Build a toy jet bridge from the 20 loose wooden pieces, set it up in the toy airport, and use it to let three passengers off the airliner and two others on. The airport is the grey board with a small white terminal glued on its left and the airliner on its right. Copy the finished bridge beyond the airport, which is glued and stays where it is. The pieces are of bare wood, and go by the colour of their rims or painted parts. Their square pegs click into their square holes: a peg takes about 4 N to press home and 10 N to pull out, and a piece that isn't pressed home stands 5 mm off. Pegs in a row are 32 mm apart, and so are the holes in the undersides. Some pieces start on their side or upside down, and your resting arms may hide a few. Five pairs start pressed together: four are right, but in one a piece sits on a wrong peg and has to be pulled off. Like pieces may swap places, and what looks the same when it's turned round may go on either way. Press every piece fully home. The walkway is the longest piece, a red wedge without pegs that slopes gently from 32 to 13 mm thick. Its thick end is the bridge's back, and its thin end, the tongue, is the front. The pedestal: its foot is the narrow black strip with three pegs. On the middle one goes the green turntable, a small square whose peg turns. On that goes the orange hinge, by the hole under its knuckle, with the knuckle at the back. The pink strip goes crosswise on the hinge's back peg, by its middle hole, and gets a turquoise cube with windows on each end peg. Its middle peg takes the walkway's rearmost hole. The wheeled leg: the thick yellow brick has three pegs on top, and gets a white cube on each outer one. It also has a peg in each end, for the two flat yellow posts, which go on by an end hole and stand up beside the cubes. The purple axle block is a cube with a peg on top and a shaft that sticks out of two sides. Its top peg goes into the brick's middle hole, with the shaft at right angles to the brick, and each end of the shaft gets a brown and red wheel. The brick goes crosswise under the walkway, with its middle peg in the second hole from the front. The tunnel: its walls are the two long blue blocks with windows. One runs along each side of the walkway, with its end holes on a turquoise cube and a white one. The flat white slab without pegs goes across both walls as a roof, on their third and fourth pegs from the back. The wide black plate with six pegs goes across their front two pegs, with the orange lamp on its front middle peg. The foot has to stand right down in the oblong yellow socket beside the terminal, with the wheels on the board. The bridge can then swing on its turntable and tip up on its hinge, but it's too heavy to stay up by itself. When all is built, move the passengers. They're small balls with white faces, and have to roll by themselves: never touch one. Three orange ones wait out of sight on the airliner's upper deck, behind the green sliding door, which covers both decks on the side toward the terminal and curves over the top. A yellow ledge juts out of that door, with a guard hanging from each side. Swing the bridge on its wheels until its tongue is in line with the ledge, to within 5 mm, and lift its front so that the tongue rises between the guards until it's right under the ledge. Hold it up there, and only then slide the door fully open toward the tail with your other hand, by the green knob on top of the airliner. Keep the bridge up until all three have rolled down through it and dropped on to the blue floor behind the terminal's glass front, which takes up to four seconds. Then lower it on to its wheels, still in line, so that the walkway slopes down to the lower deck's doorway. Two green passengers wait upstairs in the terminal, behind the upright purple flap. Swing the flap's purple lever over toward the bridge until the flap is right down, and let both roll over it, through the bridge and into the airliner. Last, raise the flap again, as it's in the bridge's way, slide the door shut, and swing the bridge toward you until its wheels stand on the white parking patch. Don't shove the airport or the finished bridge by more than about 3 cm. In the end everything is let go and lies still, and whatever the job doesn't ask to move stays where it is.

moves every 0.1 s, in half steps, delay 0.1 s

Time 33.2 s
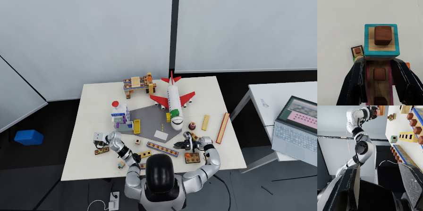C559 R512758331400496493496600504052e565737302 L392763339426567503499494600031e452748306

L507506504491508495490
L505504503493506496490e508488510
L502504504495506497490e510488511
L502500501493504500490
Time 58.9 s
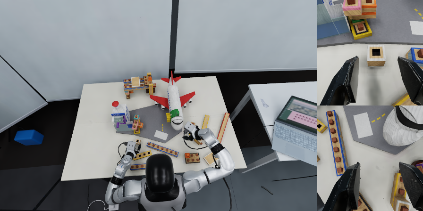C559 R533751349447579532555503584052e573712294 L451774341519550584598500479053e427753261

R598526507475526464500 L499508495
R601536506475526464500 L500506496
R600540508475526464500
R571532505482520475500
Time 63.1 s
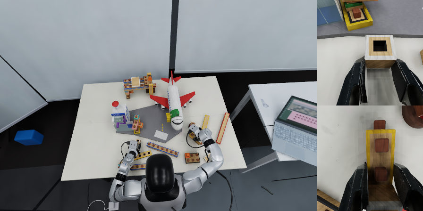C559 R553786354480596519571501570031e566726305 L452786346518551584598499479031e431757264

R503500499498500499488 L500500500500500500488
hold
hold
R498472499 L501470494501502498490
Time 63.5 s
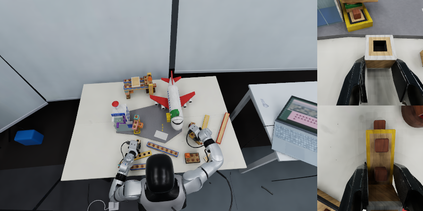C559 R554786354481596519571500570031e566725305 L452786346518551584598499479031e431757264

R497440498501498498490 L504440489
R488420493503488499490 L512438463505508496490
R477418488504480500490 L522456439506512494490
R471422485504476498490 L526470425508516491490
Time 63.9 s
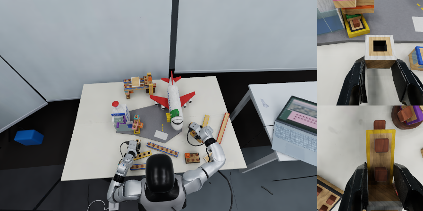C559 R554776354483596520569497572031e567721305 L453780342521551583597499476031e429755262

R477448488503482499490 L522468455511512493490
R479448488504482498490 L517464475510512487490
R478440487505478496490 L516462481506514482490
R472422488508474495490 L515464474502516478490
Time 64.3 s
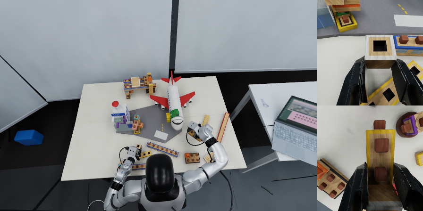C559 R550766352482596520560495580031e568715303 L456776334530547583595494469031e428751253

R466424487511470493490 L521464476497512470490
R466428487516470493490 L527468479490510466490
R472446488515476495490 L524478484489506472490
R469456493520480493490 L527488479482504471490
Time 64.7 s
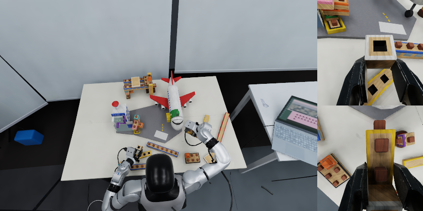C559 R545753351481595524546487588031e569709301 L459771330543543579590477464031e426749250

R462458498528480491490 L530490476479502469490
R456462504539480493490 L532492477475502464490
R454472503541482494490 L532494482471504462490
R450480505540482498490 L523496493470508464490
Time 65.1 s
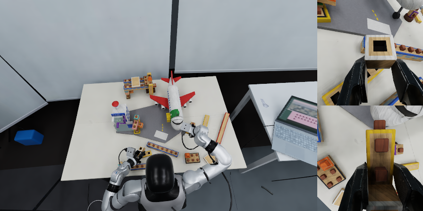C559 R539747350483591537534470589031e569708300 L464769327552544573584457465031e426749251

R445480507542480499490 L512500500468512465490
R438480507539476505490e501526505 L500504507469516466490
R430478508538474506490e498528511 L495506513469520466490
R427474513538472511490 L490508517471522467490
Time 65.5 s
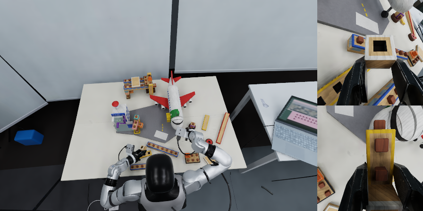C559 R530747351478582553524452584031e570710299 L466767328567543561570437467031e423748259

R428468515540470512490 L486508520470524468490
R424474511533466515490 L491506515470524468490
R421472511533466515490 L493506512469524470490
R423472512531466514490 L500506507469522470490
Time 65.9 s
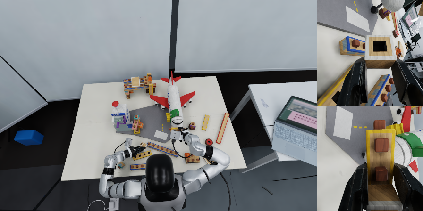C559 R518744352463569562513437577031e570715301 L466766332583536544552421467031e421745271

R427476513530466513490 L507504504468522472490
R436482511530466508490 L519498500468522472490
R442484512533466508490 L529492494466522471490
R450484514535468504490 L539488488466520471490
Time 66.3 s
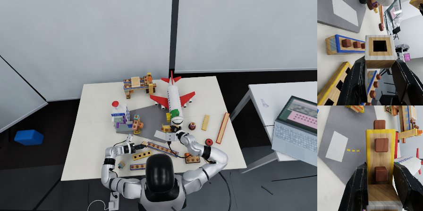C559 R506741354446555564503426567031e569718303 L468765334593527525533409475031e422743283

R452484514535470504490 L545484487468520472490
R457486514537472501490 L554478490469520470490
R462488513538472499490 L559472495469518470490
R471492510536476498490 L564472510471508474490
